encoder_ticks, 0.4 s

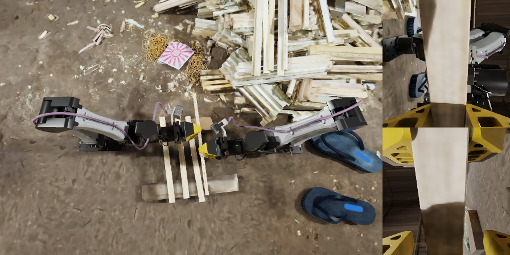R joints 104 65 21 40 7 90, -69 -43 219, -13 99 -6, 1 -6 -100, 54. L joints -94 83 32 49 -12 -91, 6 -27 221, 14 -99 -4, 1 -4 100, 24. Camera -221 -3 1031, 28 0 -96, 1 -100 0
3231,2786,2284,2509,2124,3074,54,981,2997,2413,2608,1912,1018,24

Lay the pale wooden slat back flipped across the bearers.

3235,2787,2281,2542,2123,3071,59,981,2997,2413,2611,1912,1018,12
